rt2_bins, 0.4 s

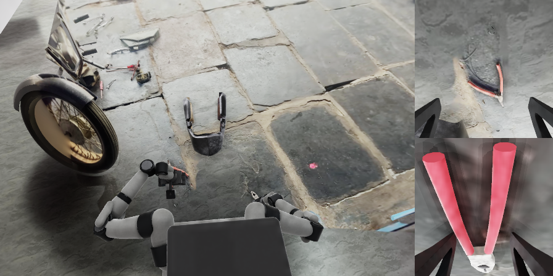R 305 -322 13, 27 11 -96, -34 94 1, 55. L 365 166 280, 3 -1 -100, 2 100 -1, 89. Camera -131 15 1461, 54 -3 -84, -8 -100 -1

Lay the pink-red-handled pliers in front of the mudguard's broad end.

0 130 128 129 128 128 129 212 128 128 128 128 128 128 2
